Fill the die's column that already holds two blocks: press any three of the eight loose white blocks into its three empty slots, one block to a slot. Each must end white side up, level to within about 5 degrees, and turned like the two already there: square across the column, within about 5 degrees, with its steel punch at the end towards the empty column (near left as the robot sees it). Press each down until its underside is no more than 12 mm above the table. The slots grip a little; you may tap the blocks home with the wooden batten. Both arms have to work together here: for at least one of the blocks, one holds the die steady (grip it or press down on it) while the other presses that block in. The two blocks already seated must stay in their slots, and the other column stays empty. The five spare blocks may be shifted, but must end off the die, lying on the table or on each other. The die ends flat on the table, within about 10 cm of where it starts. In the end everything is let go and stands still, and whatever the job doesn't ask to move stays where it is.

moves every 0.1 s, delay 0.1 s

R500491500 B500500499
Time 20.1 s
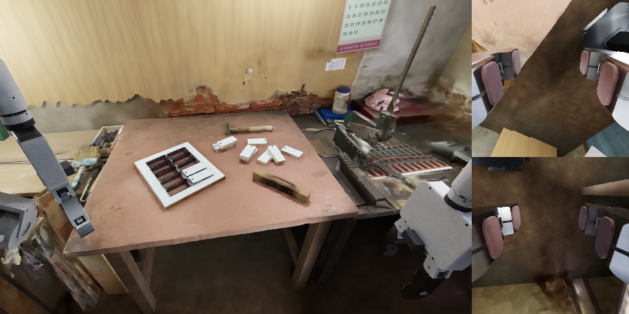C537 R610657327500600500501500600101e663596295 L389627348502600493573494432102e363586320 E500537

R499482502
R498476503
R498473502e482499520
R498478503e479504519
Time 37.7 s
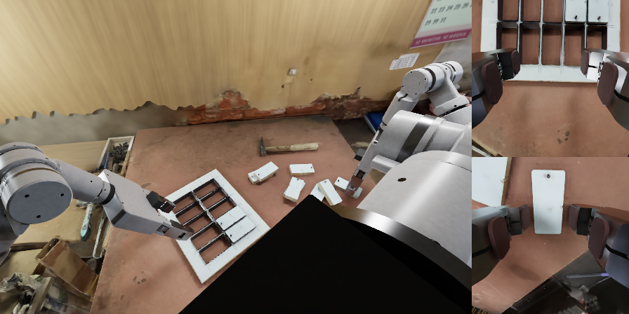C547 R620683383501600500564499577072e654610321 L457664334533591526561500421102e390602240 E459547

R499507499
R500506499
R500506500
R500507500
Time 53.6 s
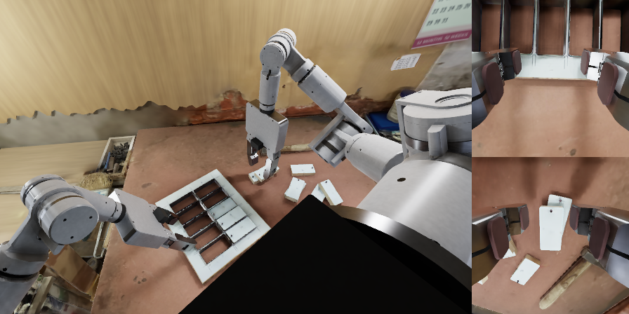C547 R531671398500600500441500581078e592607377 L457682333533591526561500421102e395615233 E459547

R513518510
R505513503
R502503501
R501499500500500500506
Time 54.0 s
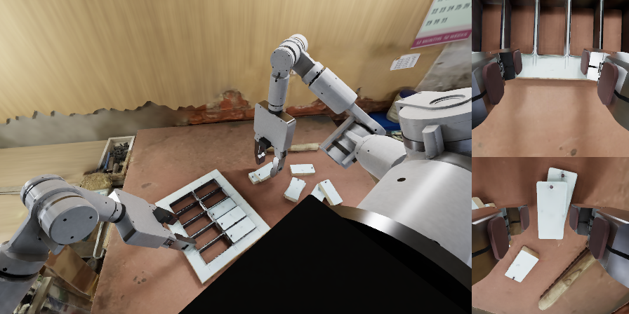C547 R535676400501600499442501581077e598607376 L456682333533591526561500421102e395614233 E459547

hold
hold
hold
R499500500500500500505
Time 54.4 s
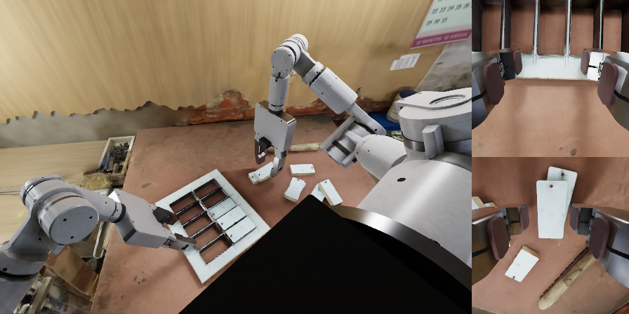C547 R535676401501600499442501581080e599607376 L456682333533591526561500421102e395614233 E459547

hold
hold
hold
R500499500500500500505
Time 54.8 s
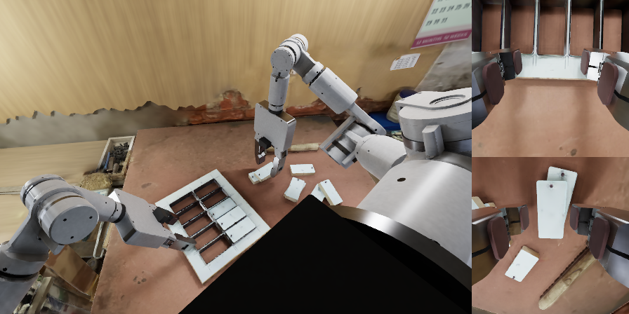C547 R535676401501600499442501581080e599607376 L456682333533591526561500421102e395615233 E459547

hold
hold
hold
hold
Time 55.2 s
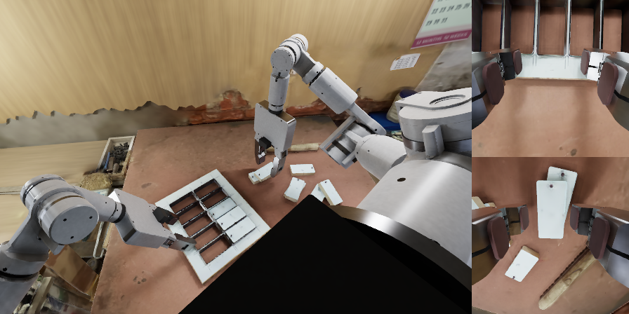C547 R535676401501600499442501581080e599607376 L456682333533591526561500421102e395615233 E459547

hold
hold
hold
hold
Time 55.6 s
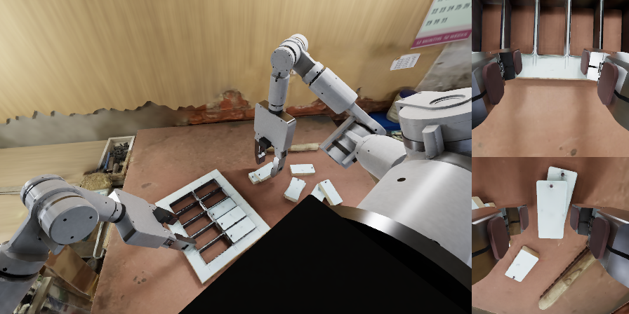C547 R535676401501600499442501581081e599607376 L456682333533591526561500421102e395615233 E459547

hold
R500503501
R500506502 L500501500
R500507501
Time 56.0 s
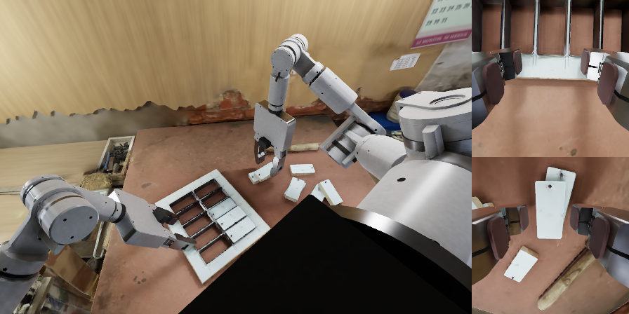C547 R535677401500600500442500581081e599607376 L456682333533591526561500421102e395615233 E459547

R500507501
R500507501
R500507500
R500507499
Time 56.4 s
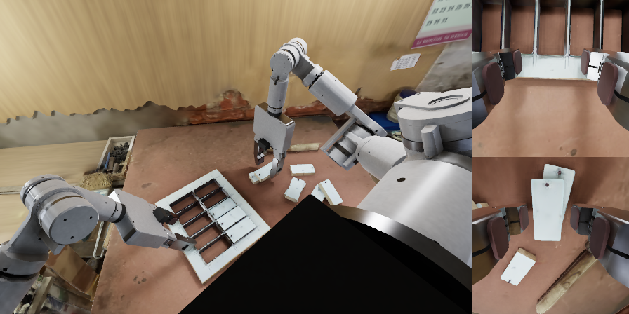C547 R535680402500600500442500582080e599608375 L456682333533591526561500421102e395615233 E459547

R500506500
R501506500
R501506500
R500504500
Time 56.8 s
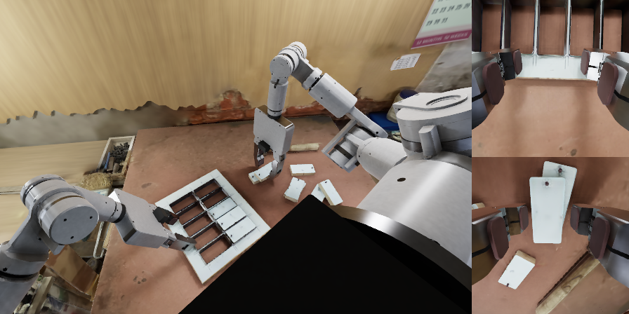C547 R535682402500600500442500582080e600609374 L457682333533591526561500421102e395615233 E459547

hold
hold
hold
hold
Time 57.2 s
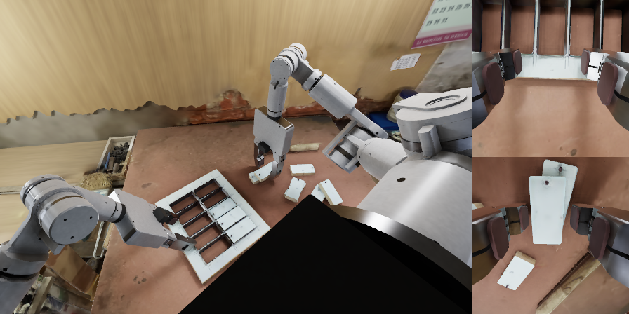C547 R535683402500600500442500582080e600609374 L457682333533591526561500421102e395615233 E459547

hold
hold
L500500500
hold
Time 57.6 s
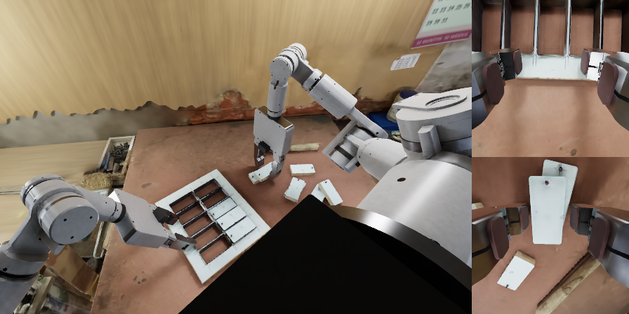C547 R535683402500600500442500582080e600609374 L457682333533591526561500421102e395615233 E459547

hold
hold
hold
R500500499500500500505
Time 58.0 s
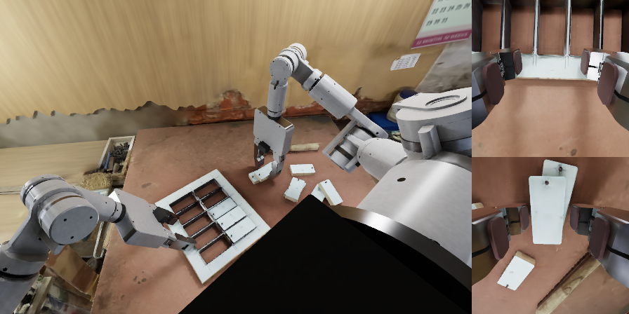C547 R535683402500600500442500582080e600609374 L457682333533591526561500421102e395615233 E459547

hold
L500500500
hold
hold
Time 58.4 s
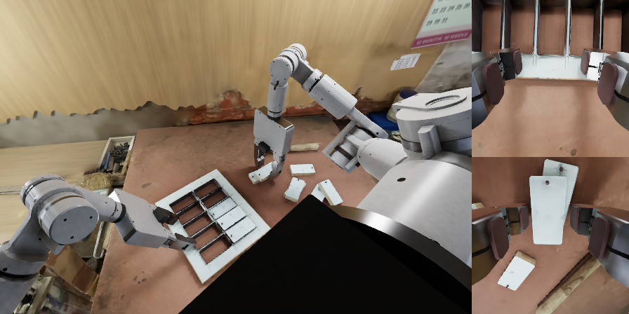C547 R535683402501600500442501582080e600609374 L456682333533591526561500421102e395615233 E459547

hold
hold
L500500500
hold
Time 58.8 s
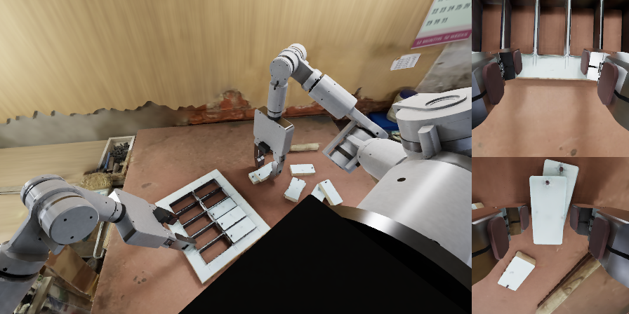C547 R535683402501600500442501582080e600609374 L456682333533591526561500421102e395615233 E459547

hold
hold
hold
hold
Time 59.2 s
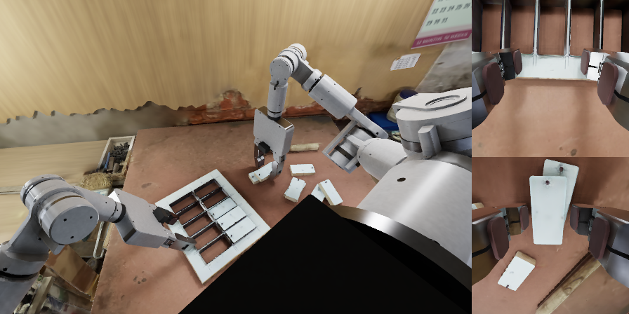C547 R535683402501600500442501582080e600609374 L456682333533591526561500421102e395614233 E459547

hold
hold
hold
R500500500500500500475
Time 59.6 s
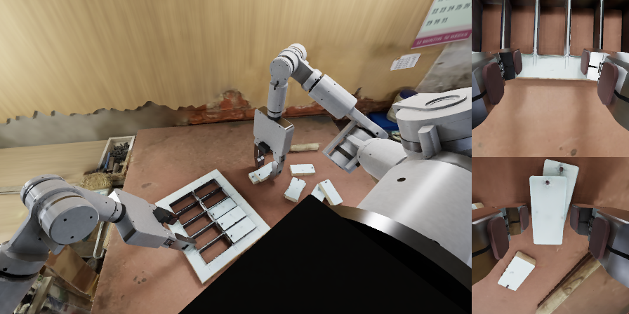C547 R535683402501600500442501582080e600609374 L456682333533591526561500421102e395614233 E459547

R501500500500500500473
R501500500 L500499500
R500500500500500500511
hold
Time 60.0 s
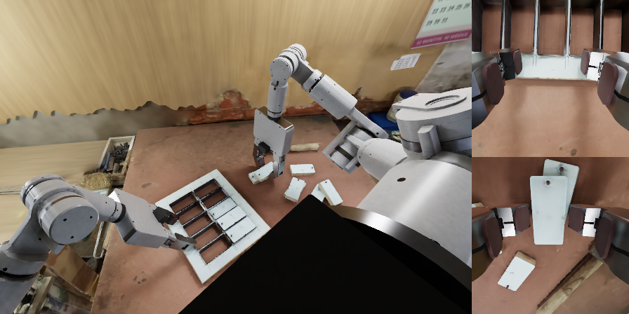C547 R535683402501600500442501582052e600609374 L456682333533591526561500421102e395614233 E459547

hold
R500495500
R500491500
R500484500 L500501500
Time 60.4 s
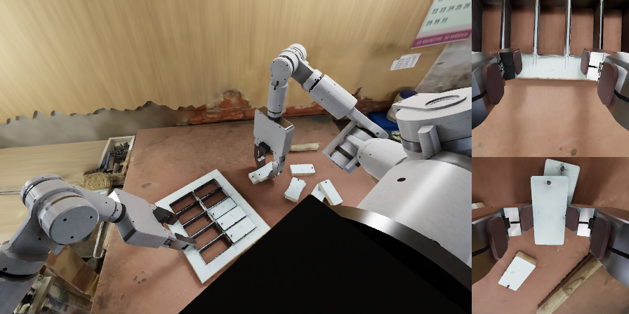C547 R535682402501600500442501581051e600608374 L456682333533591526561500421102e395614233 E459547

R499479501
R499478501
R499479501
R499487501
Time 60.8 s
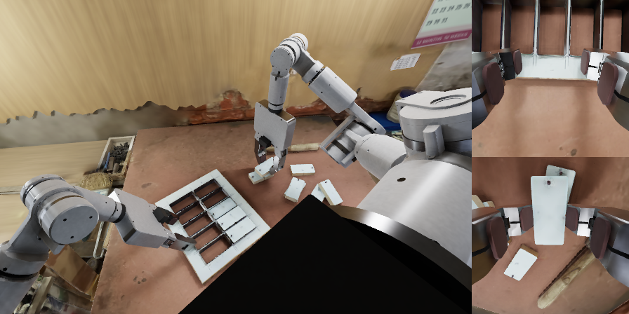C547 R535674402501600500442501581051e598606376 L456682333533591526561500421102e395614233 E459547

R499496501
hold
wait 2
R490497494
R480495488
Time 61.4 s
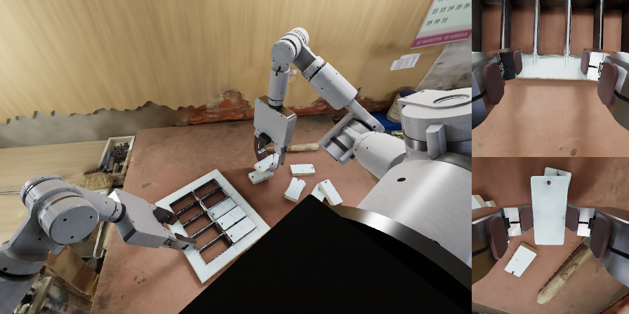C547 R534672401501600500443501582051e594605377 L456682333533591526561500421102e395614233 E459547

R466496480
R458497474
R455499472
R453500472
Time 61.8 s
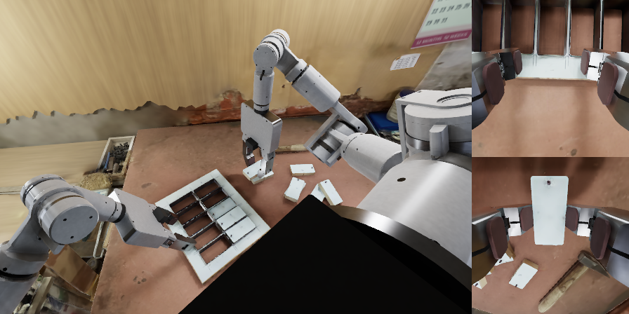C547 R518671391501600500443501582051e581607378 L456682333533591526561500421102e395614233 E459547

R452501471
R453501470
R452500469
R452500470
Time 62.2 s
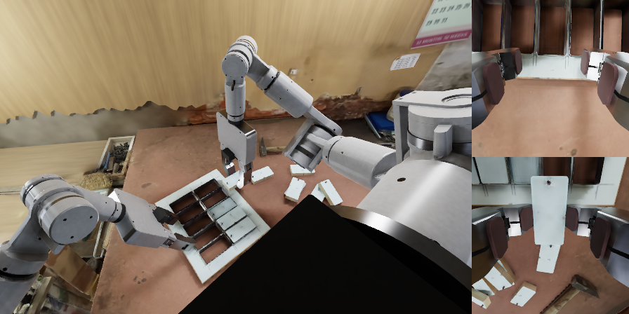C547 R498672379501600500442501582051e563608375 L456682333533591526561500421102e395614233 E459547

R457503473e458503484
R461506475e462504482
R476511484
R491516493
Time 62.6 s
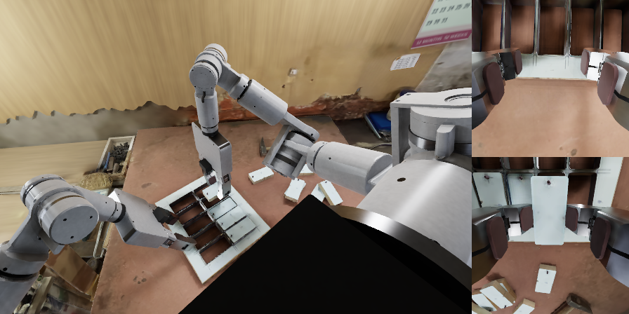C547 R482674369500600500442500581051e550609370 L456682333533591526561500421102e395614233 E459547

R499515498
R501511499
R501509500
R501508500
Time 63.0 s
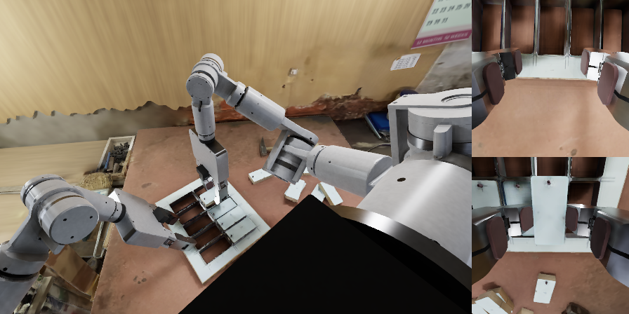C547 R482679369500600500442500581051e550611368 L456682333533591526561500421102e395614233 E459547

R501504500e499505495
Re498504496
hold
hold
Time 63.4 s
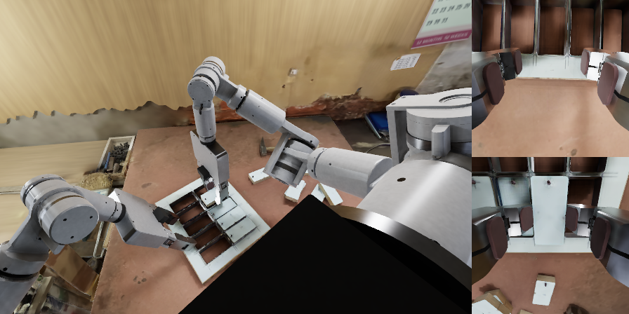C547 R482681370500600500442500582051e550613367 L456682333533591526561500421102e395614233 E459547

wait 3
R499500500
R499501500
R500503500
R500505500
R500505499
R500504500
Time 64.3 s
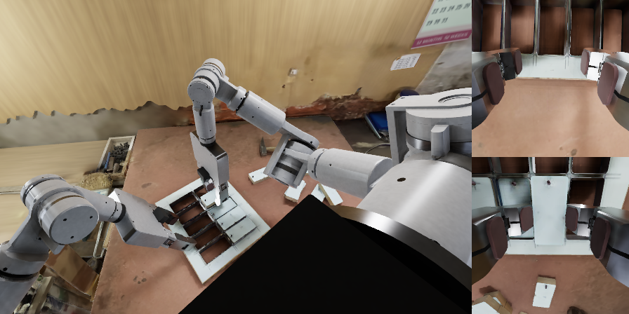C547 R482682369500600500442500582051e550613366 L456682333533591526561500421102e395614233 E459547

hold
Re498503496
Re498503497
hold
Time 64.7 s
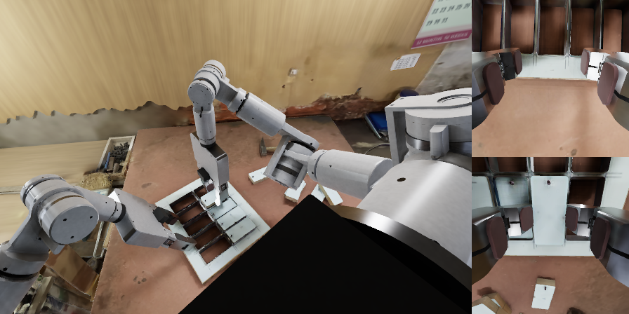C547 R482683370500600500442500582051e550614366 L456682333533591526561500421102e395614233 E459547

hold
hold
R500499500500500500515 L500501500
R500498500500500500515
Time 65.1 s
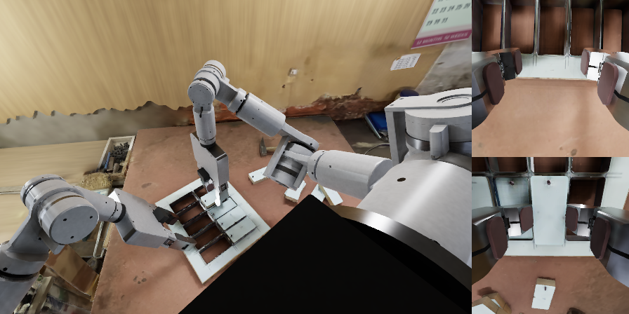C547 R482683370500600500442500582060e550614366 L456682333533591526561500421102e395614233 E459547

R500496500500500500505
R500494500500500500506
R500492500
R500491500 L501499500
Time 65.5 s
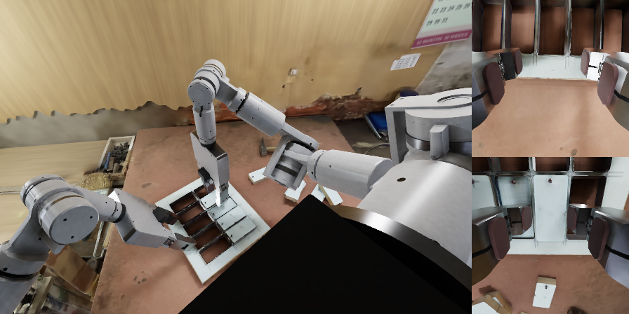C547 R483682370501600500442501581062e550614366 L456682333533591526561500421102e395614233 E459547

R499494499500500500483
R499498499500500500480
R499501499500500500485e498505495
R500504500500500500485e499506494
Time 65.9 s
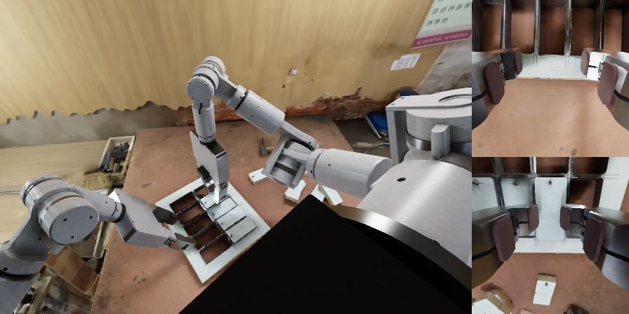C547 R482680370500600500442500582025e549614366 L456682333533591526561500421102e395614233 E459547

R499505499500500500492
R500505499500500500492
R500507499500500500506
R501508500
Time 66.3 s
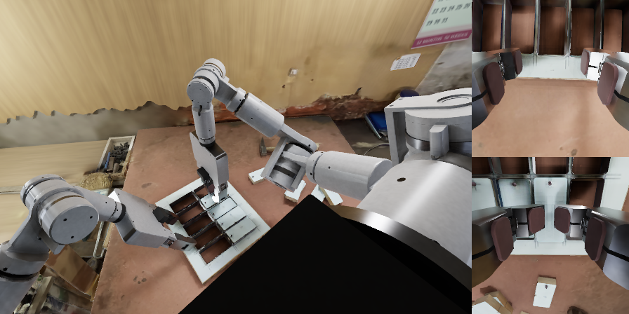C547 R482683369500600500442500582016e549615364 L456682333533591526561500421102e395614233 E459547

R501507500
R500506499
R500505499
R501503500
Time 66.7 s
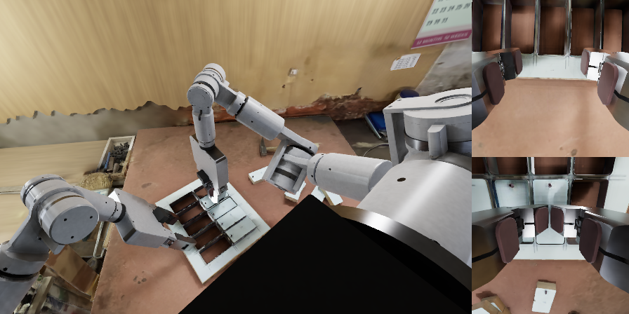C547 R482685369500600500442500581015e549616363 L456682333533591526561500421102e395614233 E459547

R501502500
R500501500
hold
hold
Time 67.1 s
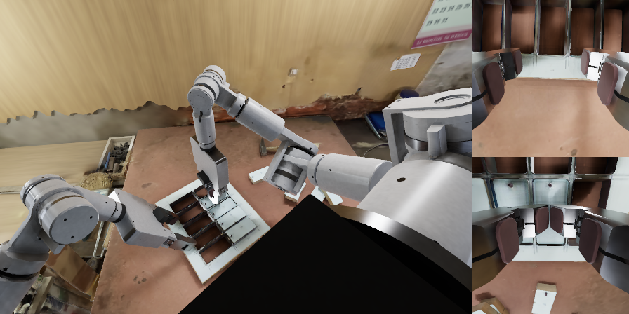C547 R482686369500600500442500581015e549616364 L456682333533591526561500421102e395614233 E459547

hold
hold
R500501500
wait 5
R500488500
R500476500
R505467504500500500511
R509460507500501501511
R525473519500503501514
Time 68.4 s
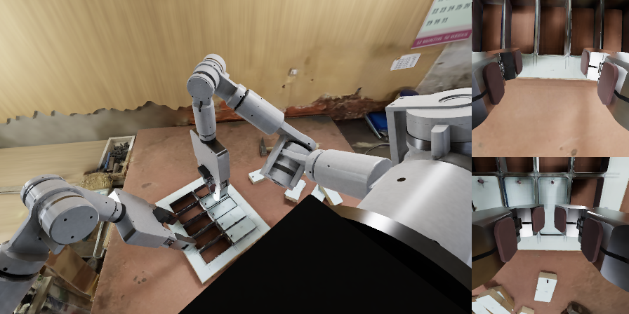C547 R484674370501600499442501582024e551613367 L456682333533591526561500421102e395614233 E459547

R540488530500505500515
R549496534500506500516
R550499533500506500514
R550500533500506500515
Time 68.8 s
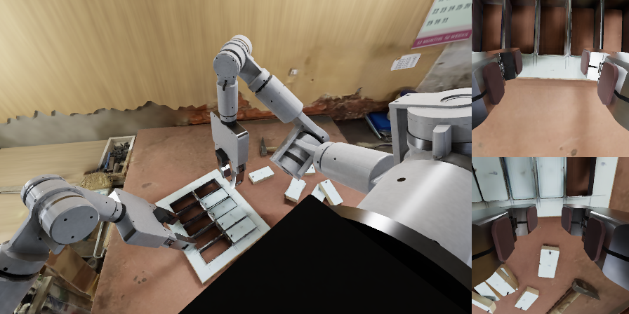C547 R500672387500600500448500586051e561612376 L454683337533591526561500421102e393616237 E459547

R549500533500506500515
R550501533500506500516
R549502533500506500512 L500499500
R536512524500504500507
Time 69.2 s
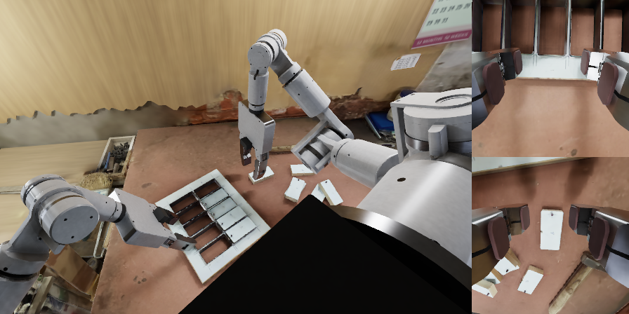C547 R521672400500600500455500589074e577613378 L454683337533591526561500421102e393616237 E459547

R523521514500503499508
R512523506 L500500500
R504521501
R501511499
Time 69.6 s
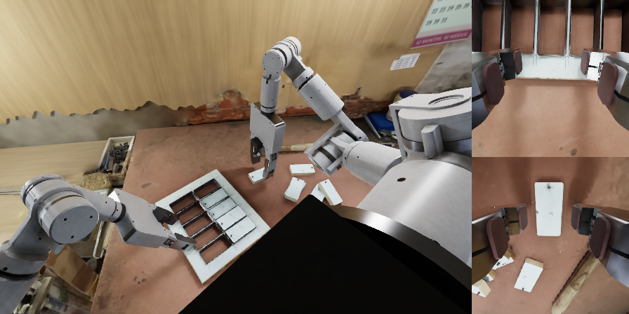C547 R529680400500600499457501591080e588614373 L456682333533591526561500421102e395614234 E459547

R501503499
hold
L500501500
hold
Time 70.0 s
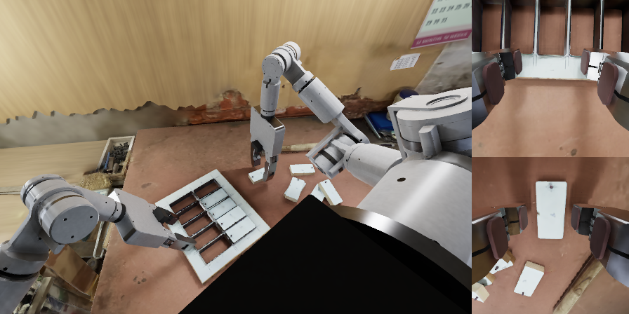C547 R529681400501600499458501591080e589615372 L456682333533591526561500421102e395614233 E459547

hold
hold
hold
hold
